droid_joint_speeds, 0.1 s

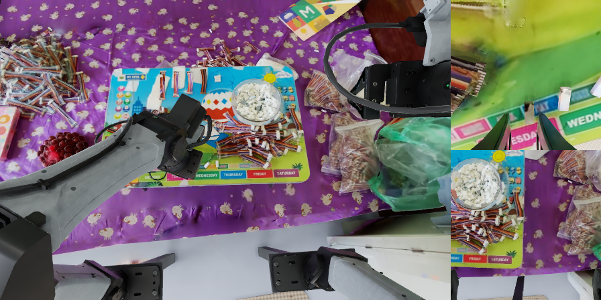R joints -13 78 99 -84 -7 -12, 278 -274 301, 46 2 -89, 1 -100 -1, 98. L joints -31 99 58 -45 0 -9, 262 73 19, 7 -3 -100, -37 -93 0, 21. Camera 91 -6 612, 33 -5 -94, -6 -100 3

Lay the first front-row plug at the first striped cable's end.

[0.00, 0.00, 0.00, 0.00, 0.00, 0.00, 0.00, 0.01, 0.04, -0.10, 0.15, 0.01, 0.01, 0.77]
